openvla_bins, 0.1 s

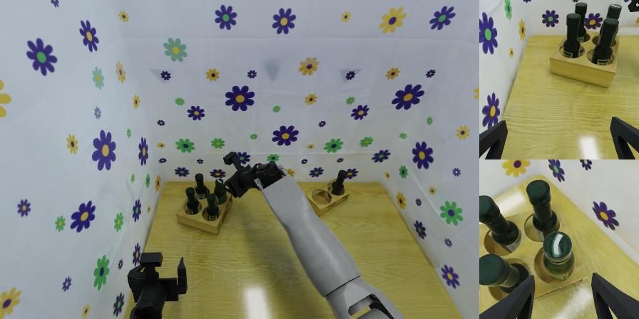R -36 85 852, -60 17 78, 62 -52 59, 49. L -202 279 637, -5 -32 95, 100 -1 5, 89. Base. Camera 808, 0 -74 -67

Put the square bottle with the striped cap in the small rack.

126 127 127 128 128 128 141 128 128 128 128 128 128 253 128 128 128
